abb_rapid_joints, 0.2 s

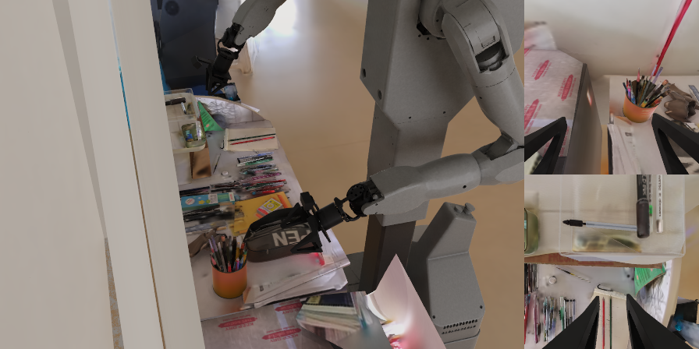R joints -55 -78 94 96 -98 -24 -19, 522 -487 236, 45 0 -89, 1 -100 0, 28. L joints -29 7 7 -115 8 22 3, 453 298 256, 90 0 -43, 0 -100 0, 89. Torso joints -106. Base. Head -25 62. Camera 816 1451 1469, -19 -75 -64, -97 24 0
T_ROB_R: MoveAbsJ [-55.4,-77.7,93.8,95.7,-98.3,-23.6,-19.3], vmax, fine, tool0;
T_ROB_R: g_MoveTo 28.0;
T_ROB_L: MoveAbsJ [-29.1,7.0,6.9,-115.1,8.1,22.2,3.4], vmax, fine, tool0;
T_ROB_L: g_MoveTo 88.9;
Set_torso [-105.8];
Set_base [0.0,0.0,0.0];
Set_head [-24.7,61.8];

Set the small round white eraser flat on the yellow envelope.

T_ROB_R: MoveAbsJ [-50.3,-79.9,91.0,99.4,-96.1,-17.9,-20.4], vmax, fine, tool0;
T_ROB_R: g_MoveTo 29.3;
Set_head [-24.7,61.7];
